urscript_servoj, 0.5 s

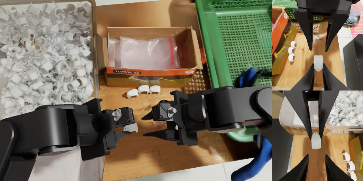R joints -56 29 67 -70 -54 53 33, 470 -35 126, 0 74 -67, 100 0 0, 31. L joints 39 -16 -32 73 50 -60 -63, 467 16 135, 6 -75 -66, -100 -8 0, 15. Camera 373 56 709, 29 -12 -95, -10 -99 9
servoj([-0.9790, 0.5040, 1.1705, -1.2279, -0.9395, 0.9173, 0.5742]) # right
rq_move(176) # right
servoj([0.6789, -0.2801, -0.5502, 1.2751, 0.8709, -1.0404, -1.0912]) # left
rq_move(217) # left

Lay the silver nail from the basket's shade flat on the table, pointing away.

servoj([-0.9731, 0.5405, 1.1634, -1.2420, -0.9434, 0.9208, 0.5663]) # right
rq_move(171) # right
servoj([0.5310, -0.4356, -0.4216, 1.4514, 0.8763, -0.9142, -1.0890]) # left
rq_move(255) # left
